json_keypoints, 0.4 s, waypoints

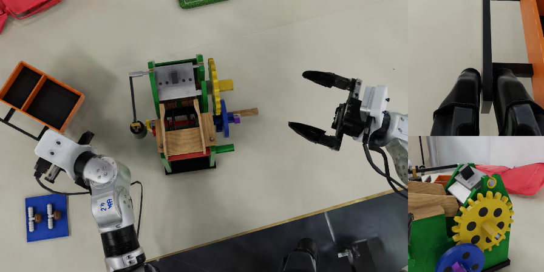R 317 -174 207, 55 83 11, 84 -55 -1, 81. L 410 268 56, 64 68 -37, 73 -68 1, 5. Camera 149 32 835, 24 -7 -97, -27 -96 0
{"right": {"points": [251.7, -273.6, 194.6, 275.3, -146.3, 207.8, 359.5, -201.6, 206.7]}, "left": {"points": [333.7, 186.9, 100.9, 419.3, 259.5, 56.5, 401.0, 276.5, 56.3]}}

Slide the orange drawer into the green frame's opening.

{"right": {"points": [251.8, -273.4, 194.6, 274.9, -145.8, 207.9, 360.0, -201.7, 206.8]}, "left": {"points": [305.1, 188.8, 90.8, 412.8, 217.0, 44.8, 406.0, 235.9, 45.0]}}
